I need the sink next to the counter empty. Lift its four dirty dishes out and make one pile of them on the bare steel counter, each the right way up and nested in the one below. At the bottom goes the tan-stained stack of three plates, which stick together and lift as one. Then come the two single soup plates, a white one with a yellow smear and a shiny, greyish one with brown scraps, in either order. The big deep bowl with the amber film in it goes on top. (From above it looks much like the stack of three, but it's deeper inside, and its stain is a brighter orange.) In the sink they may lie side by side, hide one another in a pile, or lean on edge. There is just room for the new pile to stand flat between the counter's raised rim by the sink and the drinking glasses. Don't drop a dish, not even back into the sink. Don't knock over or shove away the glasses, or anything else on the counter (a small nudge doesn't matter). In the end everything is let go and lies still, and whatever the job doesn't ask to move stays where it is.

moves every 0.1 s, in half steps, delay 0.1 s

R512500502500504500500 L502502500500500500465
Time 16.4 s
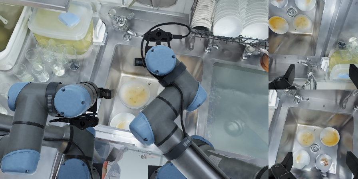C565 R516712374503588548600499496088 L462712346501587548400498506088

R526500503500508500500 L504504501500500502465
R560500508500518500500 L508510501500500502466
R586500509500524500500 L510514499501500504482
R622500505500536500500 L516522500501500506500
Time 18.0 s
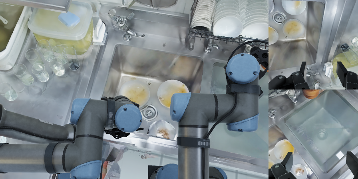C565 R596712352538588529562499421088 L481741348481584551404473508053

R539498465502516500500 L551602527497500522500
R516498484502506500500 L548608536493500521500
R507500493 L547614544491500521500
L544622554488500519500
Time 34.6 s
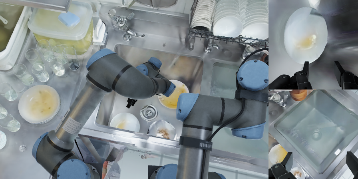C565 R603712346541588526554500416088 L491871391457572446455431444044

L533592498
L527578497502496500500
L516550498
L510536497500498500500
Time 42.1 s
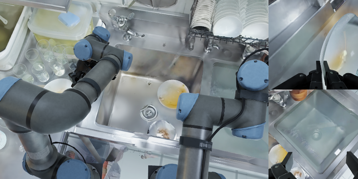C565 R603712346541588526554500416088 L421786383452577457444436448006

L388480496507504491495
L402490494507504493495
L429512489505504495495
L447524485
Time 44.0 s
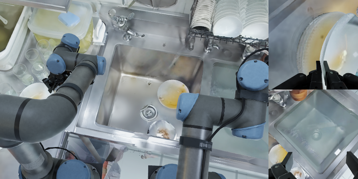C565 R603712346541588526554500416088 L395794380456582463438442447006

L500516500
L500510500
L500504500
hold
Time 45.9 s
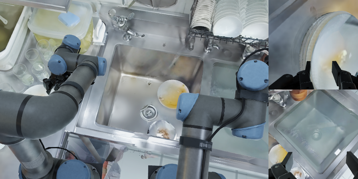C565 R603712346541588526554500416088 L396796380456581462438442447038

L527458526
L545456526502496500500
L560466520502490498500
L587490511504480499500
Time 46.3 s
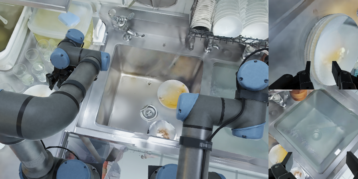C565 R603712346541588526554500416088 L401790384456581462439442446038

L602508505504474497500
L626534496502466496500
L638544493503462494500
L651554489502458496500
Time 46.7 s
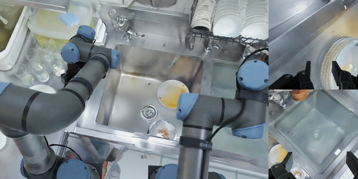C565 R603712346541588526554500416088 L421792385465583457448444435038

L651558489502458496500
L649566489502456496500
L647572488501456496500
L639584487500456498500
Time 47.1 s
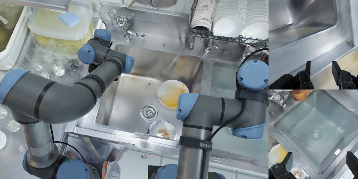C565 R603712346541588526554500416088 L447803383480585451467447422038

L632594489498458500500
L620608491498458500500
L614616492496458499500
L606624491496456499500
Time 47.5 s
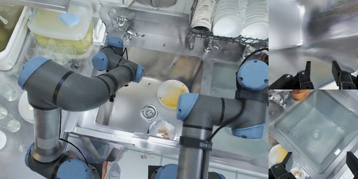C565 R603712346541588526554500416088 L471820381495584446489446417038

L604626491494458501500
L600628491494458501500
L600628492494458499500
L600630492494458499500
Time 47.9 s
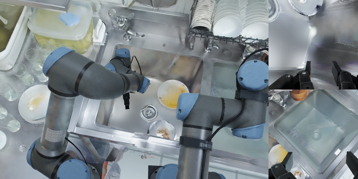C565 R603712346541588526554500416088 L489843380509582444511443418038

L600630492494458499500
L598630492494460499500
L596628492494458499500
L588616493494464499500
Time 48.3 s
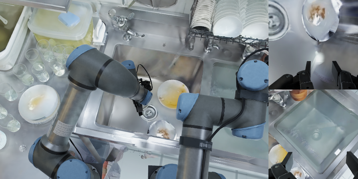C565 R603712346541588526554500416088 L507867379525580446532440426038

L580606492494466499500
L561582494496474498500
L551568494496478498500
L533544496498486500500
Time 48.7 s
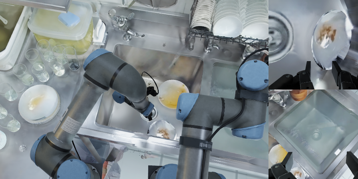C565 R603712346541588526554500416088 L520885378536578449545438436038

L525532497498490500500
L510512497
L506506499
hold
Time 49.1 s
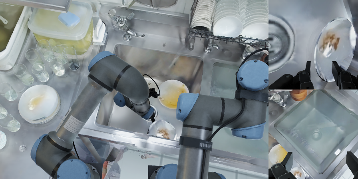C565 R603712346541588526554500416088 L524890377539578451549437439038

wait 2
L502508500500502500491
L501516504500502500491
L507530495502502500492
L512538485
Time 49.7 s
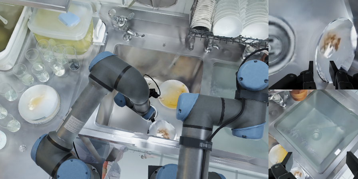C565 R603712346541588526554500416088 L524891377539578451548437439029

L517540478
L517536480
L514526484
L510522485
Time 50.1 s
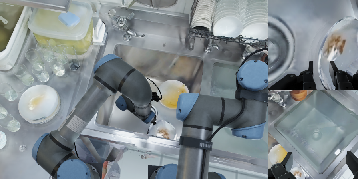C565 R603712346541588526554500416088 L527898374539578451548438438029

L507514491
L505510495
L502504498
hold
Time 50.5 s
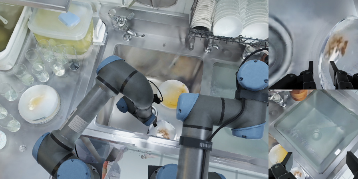C565 R603712346541588526554500416088 L528901373539578451548438438029

hold
hold
L500500498500500500471
L500500498500500500471
L500500498500500500473
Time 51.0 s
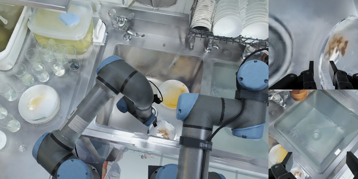C565 R603712346541588526554500416088 L528901373539578451548438438020

L500500500500500500488
L500500500500500500495
L500500500500500500495
L500496500500500500495
L500490500
L500478500
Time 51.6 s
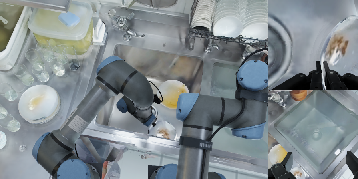C565 R603712346541588526554500416088 L528901372539578451548438438006

L501466504
L503452504
L503446504
L502452502
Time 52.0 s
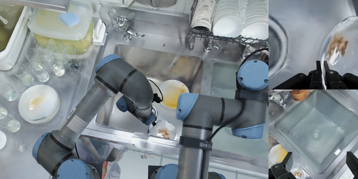C565 R603712346541588526554500416088 L528895372539578451548438439006

L502464502
L502480502
L501488504
L502496502
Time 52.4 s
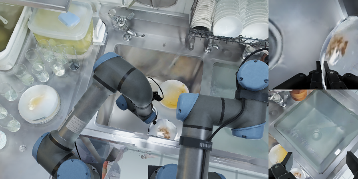C565 R603712346541588526554500416088 L528890372539578451548438439006

L502496502
L502496502
L502496502
L502496502
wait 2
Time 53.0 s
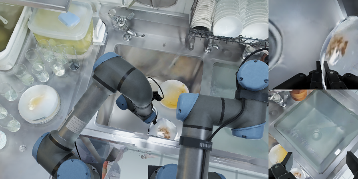C565 R603712346541588526554500416088 L528889372539578451548438438006

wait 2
L498494504
L493486507500502500495
L482466516500504500495
L475452523500506500495
L462426531500510500495
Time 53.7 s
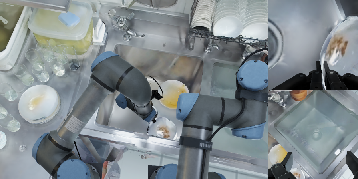C565 R603712346541588526554500416088 L527885374538578451547438438006

L455410537500512500495
L441386539500514500495
L434374540500516500495
L426364539500518500495
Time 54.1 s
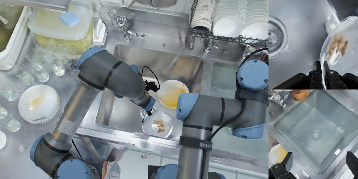C565 R603712346541588526554500416088 L518868380534578448542438434006

L425362537502520498495
L423362533502520498495
L422362528502520498495
L419364522502522498495
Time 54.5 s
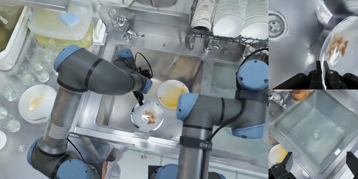C565 R603712346541588526554500416088 L505843386528578444533438429006

L415364515504524499495
L407370498504526499495
L401374485504528499495
L387392466504536499495
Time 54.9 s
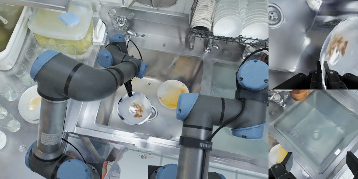C565 R603712346541588526554500416088 L489819388520579442521439424006

L379406456506540501495
L366422459506546501495
L361428470506548503495
L355434484504554502495
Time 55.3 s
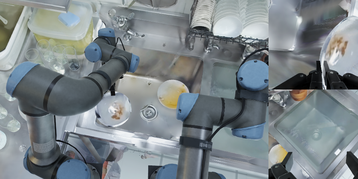C565 R603712346541588526554500416088 L467802381505581442501442419006

L354436492504554502495
L353438499502556502495
L354440506504554502495
L354444510504556502495
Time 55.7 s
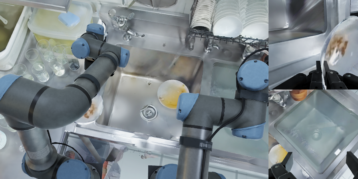C565 R603712346541588526554500416088 L441791380484583446474444422006

L351446511504556501495
L358456510502552500495
L364466509504548499495
L382484505504540499495
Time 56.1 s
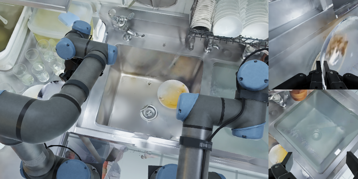C565 R603712346541588526554500416088 L415782382467584457449445434006

L395494501504536499495
L424514492502522500495
L441526485500514500495
L470528484
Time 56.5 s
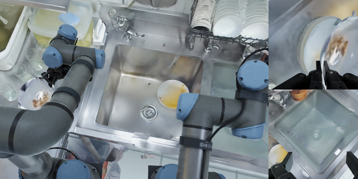C565 R603712346541588526554500416088 L398781382460585466436447444006

L481522488
L493510495
L494506497
hold
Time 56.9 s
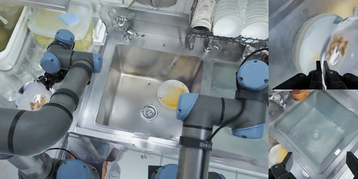C565 R603712346541588526554500416088 L395785380459585467435447445006

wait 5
L500506498500498500495
L500512498
L500524498500496500495
L498532498
L498536498
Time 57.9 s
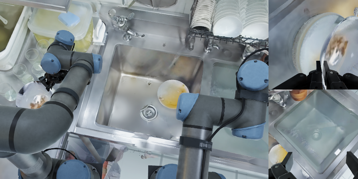C565 R603712346541588526554500416088 L395787380459585466436447444006

L500532498
L500526498
L500520498
L500514498
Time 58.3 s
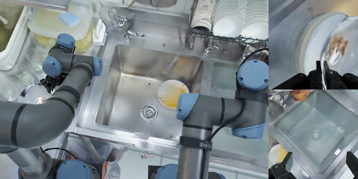C565 R603712346541588526554500416088 L394793379460585465436447444006

L502510498
L502506498
hold
hold
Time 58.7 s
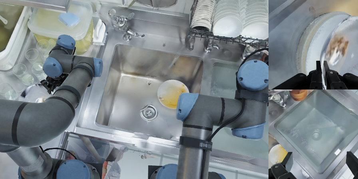C565 R603712346541588526554500416088 L394794379460585465437447444006

hold
L502500500500500500532
L502500500500500500533
L500500500500500500532
L500500500500500500519
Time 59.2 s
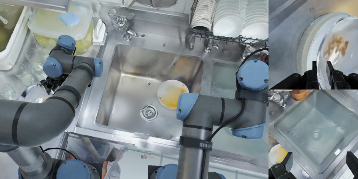C565 R603712346541588526554500416088 L395794379460585465437447444024

L500500500500500500507
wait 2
L503496504
L509492509
L518474518
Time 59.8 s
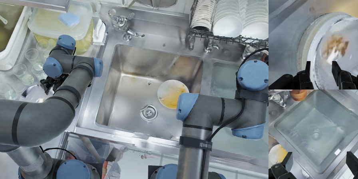C565 R603712346541588526554500416088 L395794380460585465437447444038

L523458523
L539454529500500498500
L553462529503502494500
L579488532505504489500
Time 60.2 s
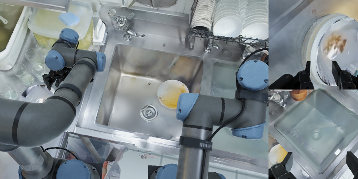C565 R603712346541588526554500416088 L400788384460585465436447444038

L593506532508508485500
L616530537508510481500
L628542538509512477500
L640554538509514475500
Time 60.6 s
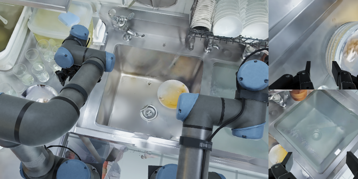C565 R603712346541588526554500416088 L417790390467590471429456445038

L643558536511514473500
L643562534511514473500
L641564534511512473500
L639568534509514475500
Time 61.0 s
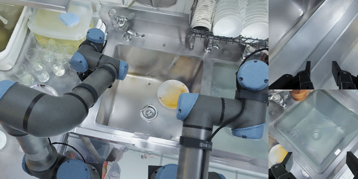C565 R603712346541588526554500416088 L443800396481596480418473449038

L639572534509514475500
L635580533509514473500
L629586531511514473500
L621598529509514473500
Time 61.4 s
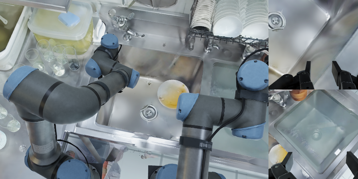C565 R603712346541588526554500416088 L468814402496599487411490455038

L615604531509514475500
L609610532509512475500
L609612532511512475500
L605614529511512473500
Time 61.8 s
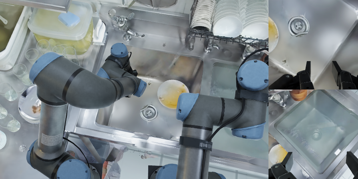C565 R603712346541588526554500416088 L488833408511599493408507463038

L605616527511514473500
L603616527511514473500
L603618527513514473500
L600618525513512473500
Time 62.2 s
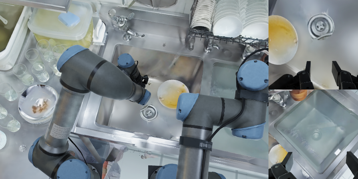C565 R603712346541588526554500416088 L507854413527596498408526471038

L598618523516512472500
L588606519513510473500
L579596516513510475500
L563574512510508481500
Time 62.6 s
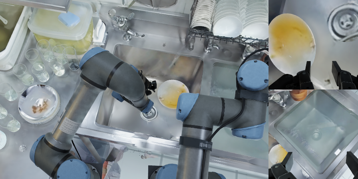C565 R603712346541588526554500416088 L524874417543590504412543481038

L551562511510508485500
L533538506505504491500
L524528505503502492500
L512512502
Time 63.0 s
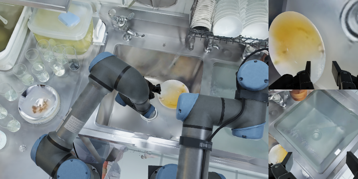C565 R603712346541588526554500416088 L532884419551586507415551487038

L506506501
hold
hold
L498506500502502500491
L494512499502502500491
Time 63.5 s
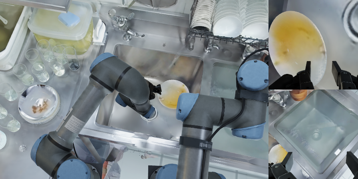C565 R603712346541588526554500416088 L533886419552585507416553487037

L504528501502502500492
L514538504
L522542505
L522536503
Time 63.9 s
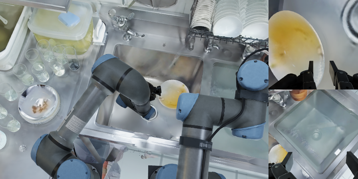C565 R603712346541588526554500416088 L535891419552585507416553488029

L518528504
L514522504
L508514503
L506510501
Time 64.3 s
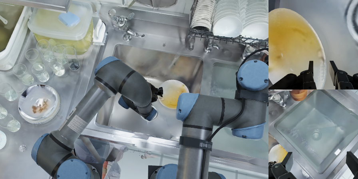C565 R603712346541588526554500416088 L538895420552585507416553488029

L504506501
hold
hold
hold
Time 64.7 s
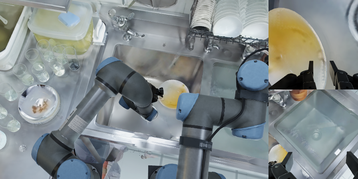C565 R603712346541588526554500416088 L538896420552585507416553488029

hold
L500500500500500500471
L500500500500500500471
L500500500500500500473
L500500500500500500488
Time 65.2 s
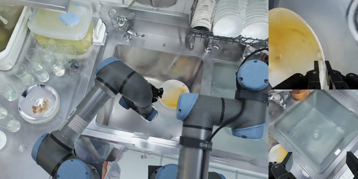C565 R603712346541588526554500416088 L538896420552585508416553488009

L500500500500500500495
L500500500500500500495
L500496500500500500495
L500490500
L500478500
